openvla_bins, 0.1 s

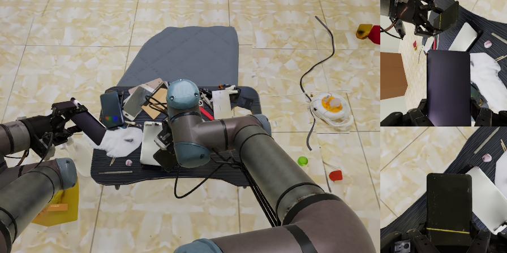R -29 61 965, -4 44 90, -72 -63 28, 73. L -320 -23 883, 56 -25 79, -41 74 53, 71. Camera 967, 2 -46 -89

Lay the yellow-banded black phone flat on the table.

134 133 131 127 139 148 97 128 128 128 128 128 128 91
